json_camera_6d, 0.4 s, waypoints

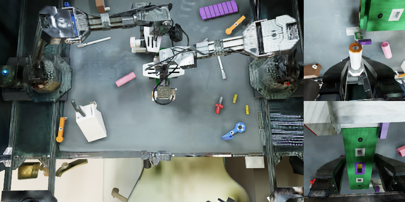R 43 -103 1024, 1 18 98, -100 2 1, 54. L -40 -233 1005, -33 18 93, 1 98 -18, 21. Camera 1039, -1 -18 -98
{"right": {"position": [0.043, -0.103, 1.024], "rotation": [0.013, 0.984, -0.180, -1.000, 0.015, 0.008], "gripper": 0.054}, "left": {"position": [-0.040, -0.233, 1.005], "rotation": [0.944, 0.048, 0.327, 0.013, 0.983, -0.181], "gripper": 0.021}}

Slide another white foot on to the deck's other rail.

{"right": {"position": [0.043, -0.103, 1.024], "rotation": [0.013, 0.984, -0.180, -1.000, 0.015, 0.008], "gripper": 0.013}, "left": {"position": [-0.036, -0.232, 1.005], "rotation": [0.945, 0.053, 0.324, 0.013, 0.980, -0.196], "gripper": 0.000}}
